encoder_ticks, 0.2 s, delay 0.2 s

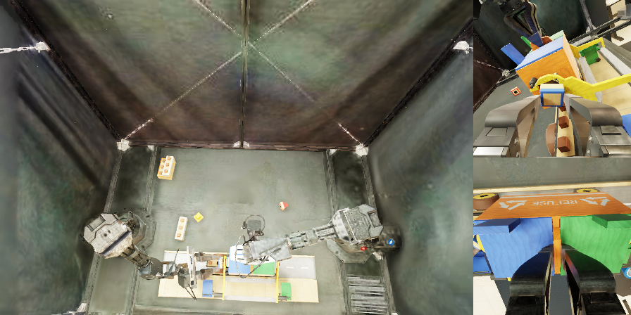R joints 14 15 -10 0 85 105, -112 -45 170, 1 -1 -100, -1 -100 1, 7. L joints -44 15 56 125 73 -137, -126 85 111, 13 -99 -9, -88 -8 -46, 30. Camera -224 7 1240, 44 1 -90, 3 -100 0
2208,2221,1930,2045,3013,3247,7,1549,2214,2690,3476,2875,484,30

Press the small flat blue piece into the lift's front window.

2202,2224,1925,2044,3009,3247,0,1593,2120,2689,3490,2713,566,0
